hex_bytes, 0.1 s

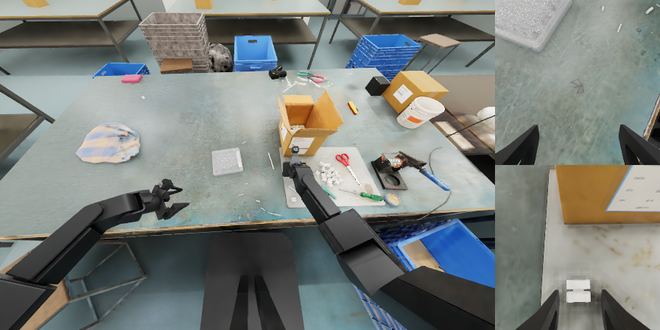R 211 621 350, 0 79 62, 100 -1 0, 34. L -251 525 161, 58 71 40, 57 -1 -82, 66. Base. Camera 637, 0 86 50, 100 0 0

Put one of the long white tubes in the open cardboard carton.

8B379F78883F87B7EEA2F800800800800800800539800800800
